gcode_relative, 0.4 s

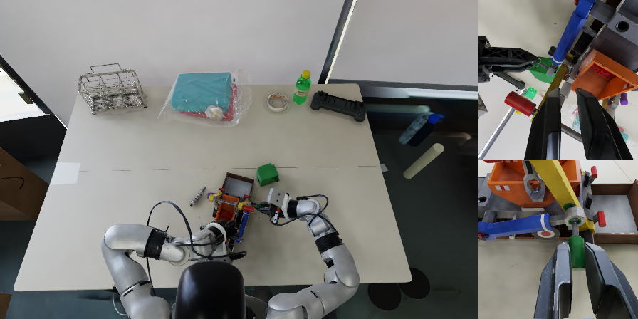R 317 -119 89, 26 80 -54, 95 -31 0, 12. L 252 -26 139, 53 -43 -73, 8 88 -46, 14. Camera -5 -37 995, 48 -2 -88, -3 -100 1

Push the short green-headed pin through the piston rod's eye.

T1 G91 G1 X-2.9 Y0.9 Z0.2 A0.0 B0.0 C0.0 S0.0
T2 G91 G1 X0.0 Y0.0 Z0.0 A0.0 B0.0 C0.0 S13.9
